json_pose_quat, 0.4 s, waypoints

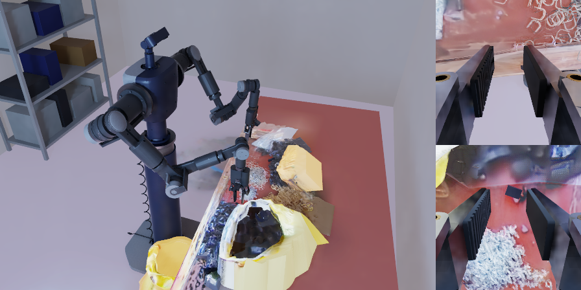R 485 -110 29, 0 -1 -100, -100 1 0, 31. L 411 276 144, -10 6 -99, -8 -100 -5, 25. Camera 879 -1470 1319, -29 77 -56, 94 35 0
{"right": {"position": [0.485, -0.110, 0.029], "rotation": [0.002, 0.704, -0.710, 0.002], "gripper": 0.031}, "left": {"position": [0.411, 0.276, 0.144], "rotation": [0.028, -0.998, 0.040, 0.051], "gripper": 0.025}}

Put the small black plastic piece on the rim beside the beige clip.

{"right": {"position": [0.482, -0.105, 0.021], "rotation": [-0.001, 0.707, -0.707, 0.004], "gripper": 0.032}, "left": {"rotation": [0.028, -0.997, 0.040, 0.052], "gripper": 0.027}}
